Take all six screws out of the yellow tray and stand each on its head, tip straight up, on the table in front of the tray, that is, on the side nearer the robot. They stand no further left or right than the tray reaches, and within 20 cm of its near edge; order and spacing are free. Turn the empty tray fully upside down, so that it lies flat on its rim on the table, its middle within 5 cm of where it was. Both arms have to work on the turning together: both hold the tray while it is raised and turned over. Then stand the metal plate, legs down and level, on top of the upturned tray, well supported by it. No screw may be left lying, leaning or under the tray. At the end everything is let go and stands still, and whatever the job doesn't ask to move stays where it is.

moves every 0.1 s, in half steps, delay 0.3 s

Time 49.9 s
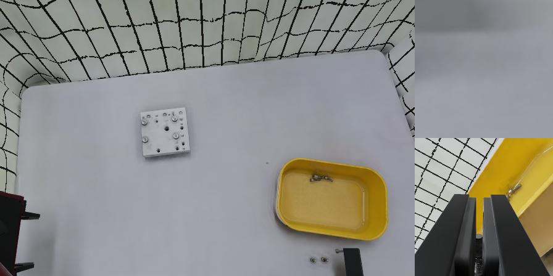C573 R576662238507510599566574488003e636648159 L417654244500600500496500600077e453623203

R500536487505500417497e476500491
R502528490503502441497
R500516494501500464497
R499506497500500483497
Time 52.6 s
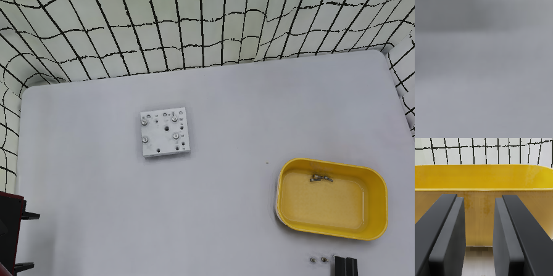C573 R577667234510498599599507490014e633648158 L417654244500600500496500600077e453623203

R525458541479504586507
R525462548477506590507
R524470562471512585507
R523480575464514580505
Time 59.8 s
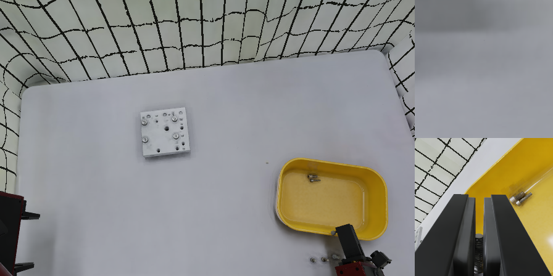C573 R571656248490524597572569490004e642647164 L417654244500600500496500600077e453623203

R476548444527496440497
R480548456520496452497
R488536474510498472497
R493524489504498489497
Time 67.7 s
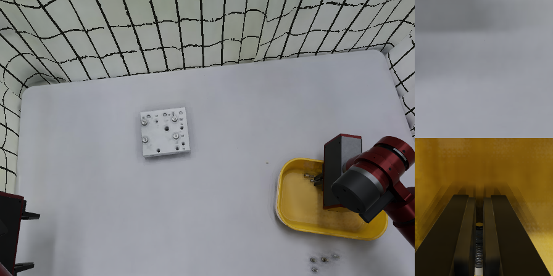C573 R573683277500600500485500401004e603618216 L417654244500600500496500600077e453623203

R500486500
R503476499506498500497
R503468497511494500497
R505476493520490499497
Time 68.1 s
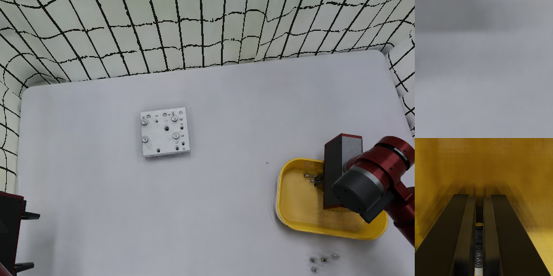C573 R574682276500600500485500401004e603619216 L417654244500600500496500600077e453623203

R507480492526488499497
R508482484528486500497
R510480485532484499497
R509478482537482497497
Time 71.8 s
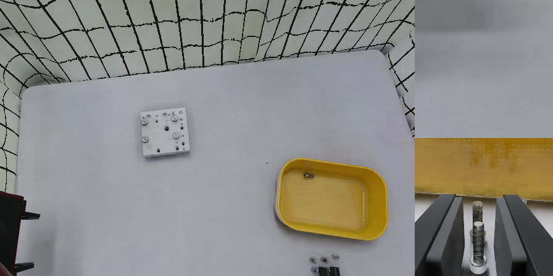C573 R571678228500504600600500500014e631648157 L417654244500600500496500600077e453623203

R500492500
R501486498
R503466499500500504500
R502446501498500510500
R510444512492502538500
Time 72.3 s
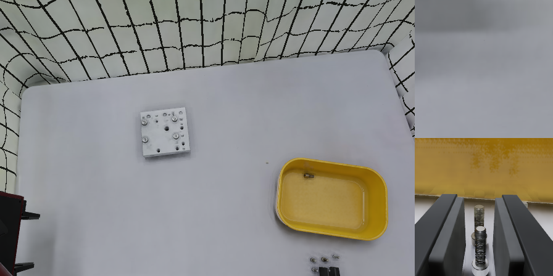C573 R570677228500504600600501500014e632648157 L417654244500600500496500600077e453623203

R516446521490502562500
R519452528488502579500
R521458535484502588500
R520462537480504589505
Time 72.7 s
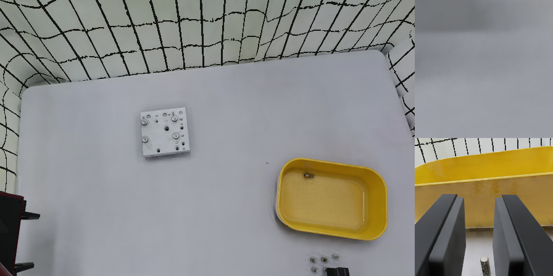C573 R572665230499508600596528499014e638647156 L417654244500600500496500600077e453623203

R518466539478504588505
R513470539476506589505
R511472538474508588500
R504478540468510586500e511496487
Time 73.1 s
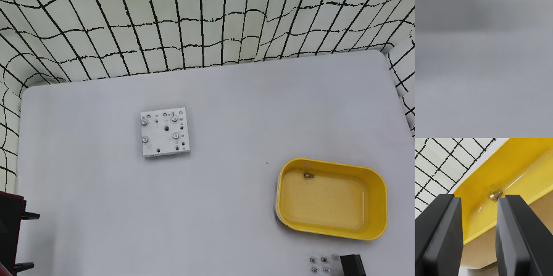C573 R575658237493519598563577490017e645646157 L417654244500600500496500600077e453623203

R500484540463510582500e502500484
R495490541457512580505
R490494543454514579505
R483500545447522574505
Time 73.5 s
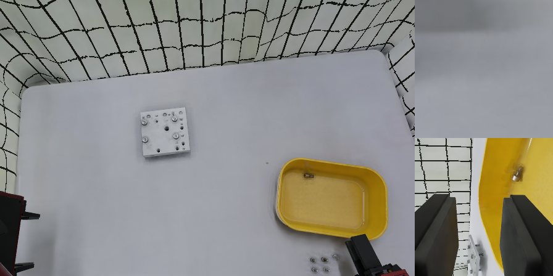C573 R575653245481533593502594467021e649646157 L417654244500600500496500600077e453623203

R480506548441526568500e410514529
R472510552438532558500e381510552
R470518551434538550500
R467516550437542537506
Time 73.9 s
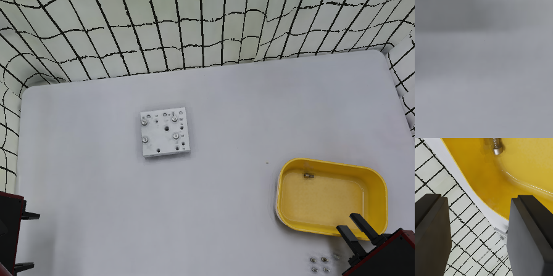C573 R572655255468555577444554437028e638647162 L417654244500600500496500600077e453623203

R471518549438544524506
R474512546444544513512
R482510542452542503510
R487508536458540497500
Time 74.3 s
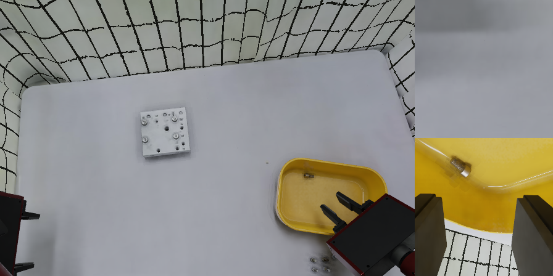C573 R568661263470577556418509444033e617645176 L417654244500600500496500600077e453623203

R491508531463538495500
R494506528469534493500
R499506525471530491500
R500504523473528492500e493440570
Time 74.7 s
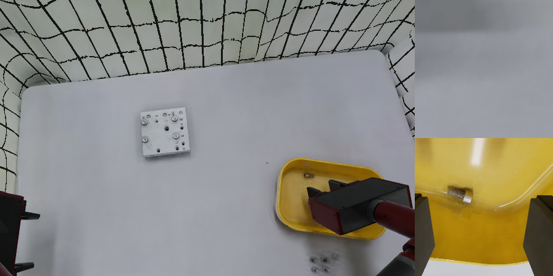C573 R566666270483593532404492474044e602634196 L417654244500600500496500600077e453623203

R501502522475528493500e497438565
R507502522480526490500
R505502517482522491500
R502500511487514495500
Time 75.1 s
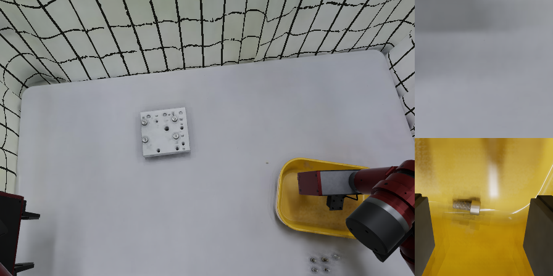C573 R565668275494599512400494499044e598622210 L417654244500600500496500600077e453623203

R501496509492508497500
R500498504496504499500
hold
hold
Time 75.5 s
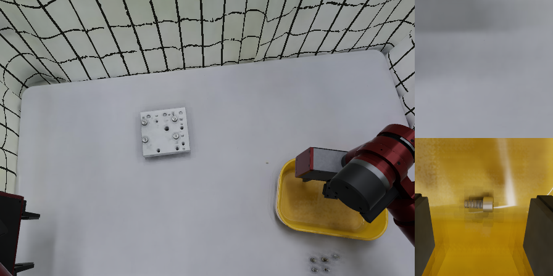C573 R566669277500600501401500513044e596612218 L417654244500600500496500600077e453623203

hold
R500508500500500500487
R500518500500498500487
R501534498500496500495
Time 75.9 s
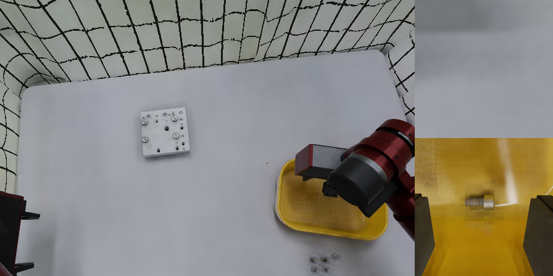C573 R566669278500600500401500514044e596610219 L417654244500600500496500600077e453623203

R503548497500494500500
R503546497
R503540499498496499500
R503526499
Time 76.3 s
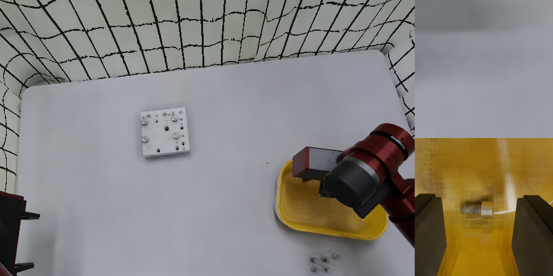C573 R565674278500600500401500512033e596611218 L417654244500600500496500600077e453623203

R501512498
R500508500
R500508500
R502506501
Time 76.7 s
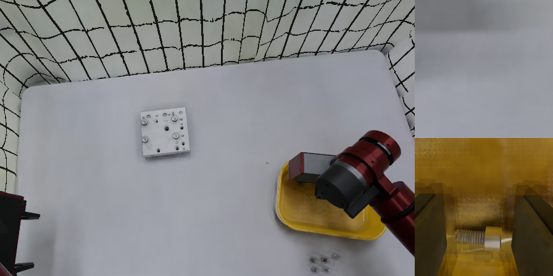C573 R566681278500600500401500510032e596612218 L417654244500600500496500600077e453623203

R501502503e511496506
R501502503e511496506
R507502505
R502502501501502498488
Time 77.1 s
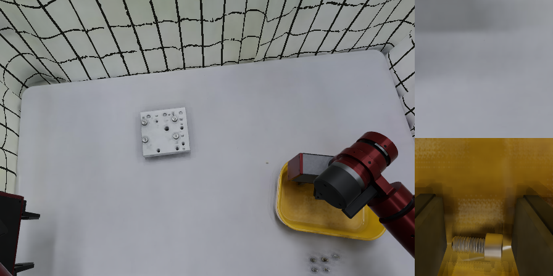C573 R565682278499600499400499510032e596612218 L417654244500600500496500600077e453623203

R500500500500500500488
R500500500500500500495
hold
hold
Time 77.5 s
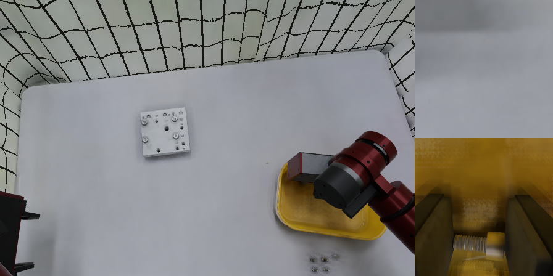C573 R566682278500600500401500510024e597611219 L417654244500600500496500600077e453623203

hold
R500500494500500500507
R502500490
R502500484
R502500477
R501502481
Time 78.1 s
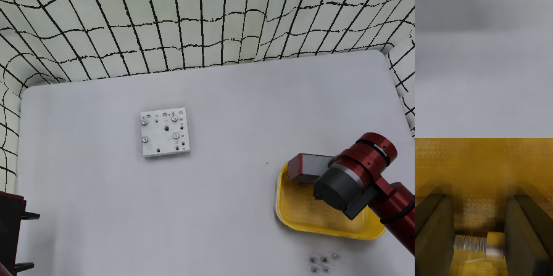C573 R566682277500600500401500510024e598613218 L417654244500600500496500600077e453623203

R501502485
R500500494500500500514e513508500
R501502498500500500509e513502505
R506500502
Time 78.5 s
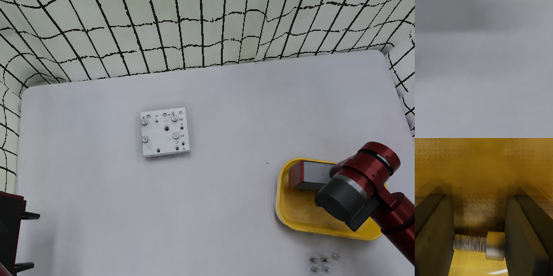C573 R566682274500600500401500510024e599617215 L417654244500600500496500600077e453623203

hold
hold
hold
R500492500
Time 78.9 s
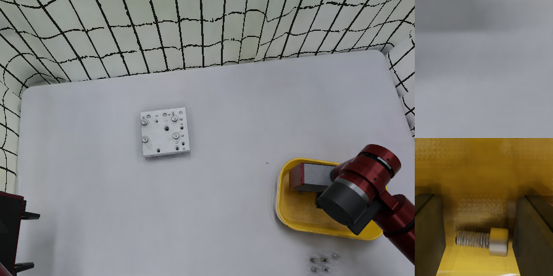C573 R566682273500600500401500510033e600617216 L417654244500600500496500600077e453623203

R500482500
R499466502500498500500
R500452500500496500500
R500452496500476500500
R502460490500458500500
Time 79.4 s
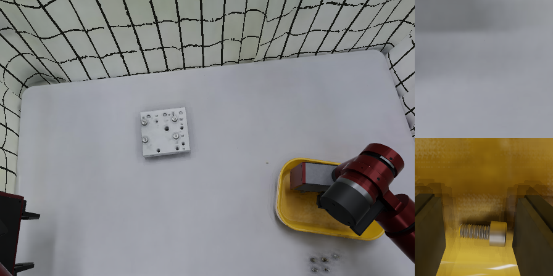C573 R566679273501600500401501510033e600617216 L417654244500600500496500600077e453623203

R504474484498436499500
R506486479496420499500
R505490481498416499511
R504492484499414502511
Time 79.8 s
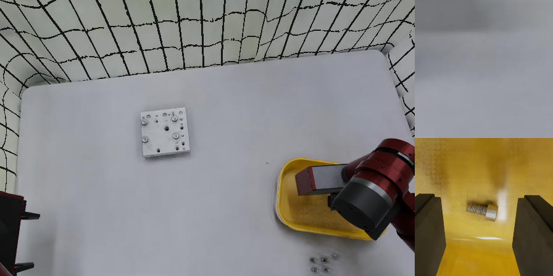C573 R567670271501600499401501485033e601616217 L417654244500600500496500600077e453623203

R505496498499414502500
R507500509501414503500
R511500521502420501500
R513502528502424501500
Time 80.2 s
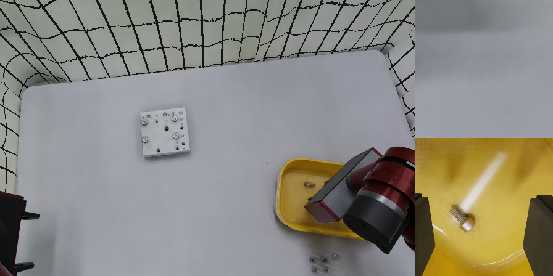C573 R568668267501600498437500422044e605617218 L417654244500600500496500600077e453623203

R510500525501448503500
R508500518500470500500
R505500508500484500500
hold
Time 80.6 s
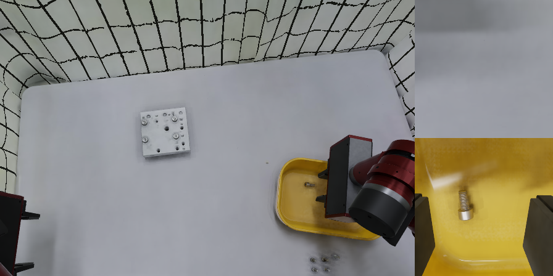C573 R569668271500600500483500402044e608616220 L417654244500600500496500600077e453623203

hold
hold
hold
R499510502500502500485
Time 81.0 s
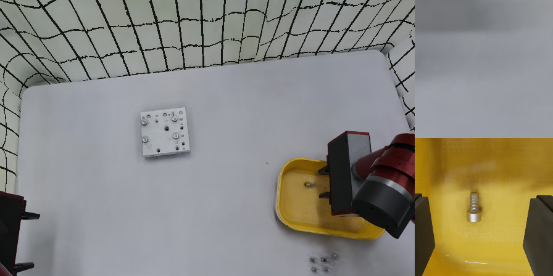C573 R570668273500600500492500400044e608615221 L417654244500600500496500600077e453623203

R499518502500502500485
R499534502500502500478
R499548504500504500483
R501546503500504500494
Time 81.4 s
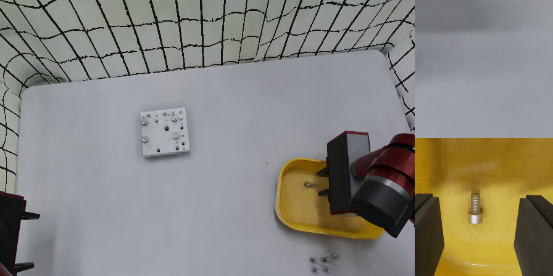C573 R570670273500600500492500400033e608615221 L417654244500600500496500600077e453623203

R502538501
R500526500
R500516500
R500510500
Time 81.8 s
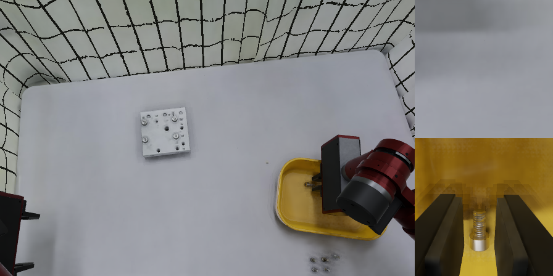C573 R570679274499600500489500401015e608617219 L417654244500600500496500600077e453623203

R501508498
R500506500
R500504500
R500502500501500498491
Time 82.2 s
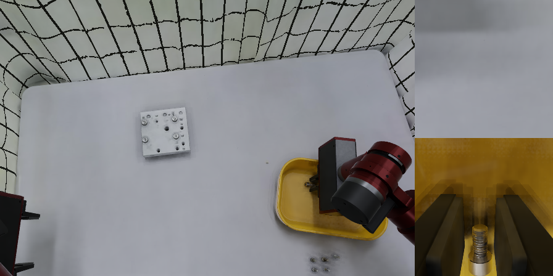C573 R570682274499600500489500401015e607617219 L417654244500600500496500600077e453623203

R498502499500500500491
hold
hold
hold
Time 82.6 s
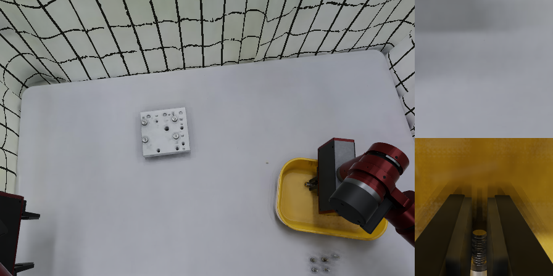C573 R570683274500600500489500401006e607617219 L417654244500600500496500600077e453623203

hold
R500494500
R500486500
R498476499506506502500
R498470499511510506500
R495476496517516513500
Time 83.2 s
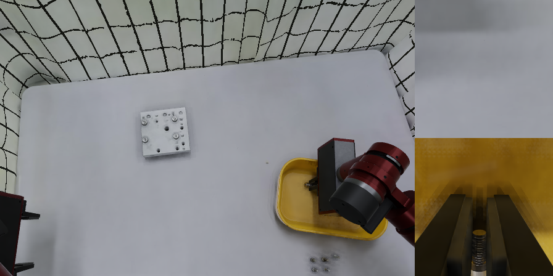C573 R570681274500600500490500401006e608618218 L417654244500600500496500600077e453623203

R493482495522522515500
R495486490525526518500
R494482487528528523500
R495478483533528527500
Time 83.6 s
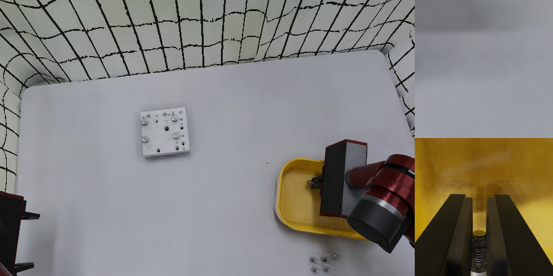C573 R569675274493599513477511403007e613625213 L417654244500600500496500600077e453623203

R494474481536528528500
R498468471539522527500
R501462464543518527500e527554376
R507456453549508518500e536546364
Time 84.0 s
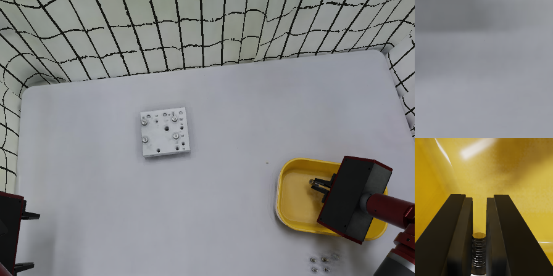C573 R567669272480589541453528416006e620638197 L417654244500600500496500600077e453623203

R510454444552500509500
R518458434558490487500
R523464427561484469500
R521480427555482450500
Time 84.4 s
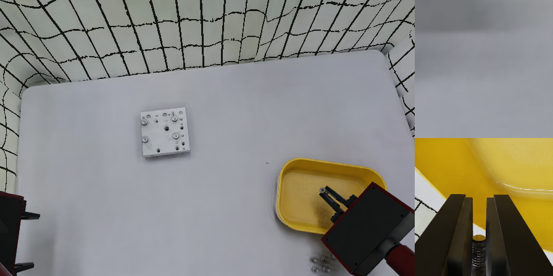C573 R567659266473567569442546433006e627646177 L417654244500600500496500600077e453623203

R521492431550482433500
R516504440544484420500e536490460
R515516444540490415500e520492469
R511528448535494413500
